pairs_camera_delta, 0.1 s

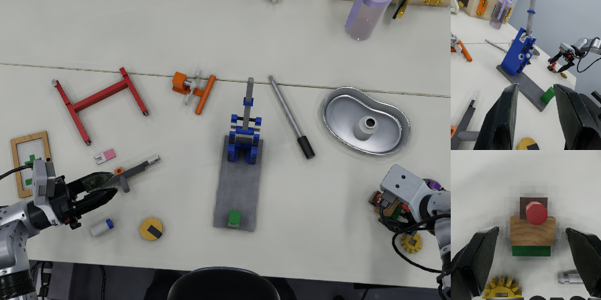R 306 102 909, -33 4 94, 60 -76 24, 63. L -190 56 804, 91 -40 14, 37 59 -72, 33. Camera 925, 0 -29 -96

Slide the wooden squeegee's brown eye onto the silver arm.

R: position x=+0 y=+2 z=+9 rotation rx=-0.3 ry=+0.6 rz=+0.0 grip=+1 | L: position x=+0 y=+0 z=+0 rotation rx=+0.0 ry=+0.1 rz=+0.1 grip=+1
